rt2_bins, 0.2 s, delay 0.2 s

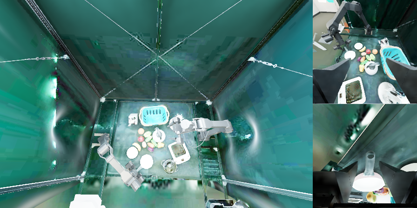R 270 -149 28, -18 23 -96, -77 -64 -1, 53. L 21 107 357, 4 -78 -63, -100 -5 0, 86. Camera 234 -13 1262, -44 3 -90, 2 100 2

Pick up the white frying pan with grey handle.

0 128 128 128 128 128 128 255 128 128 128 128 128 128 0
